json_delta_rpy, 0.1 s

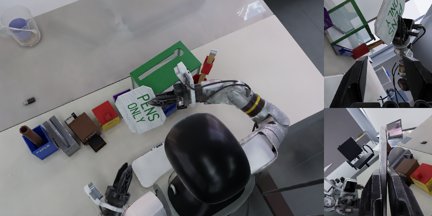R 251 -17 209, 33 94 -4, 76 -29 -58, 6. L 149 121 122, 63 -74 24, -47 -12 88, 40. Camera -51 124 968, 34 -19 -92, -49 -87 0

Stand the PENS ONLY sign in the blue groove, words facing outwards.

{"right": {"position": {"x": 0.2, "y": 0.2, "z": -1.0}, "rotation": {"roll": -3.5, "pitch": -1.4, "yaw": 1.1}, "grip": 0.00}}
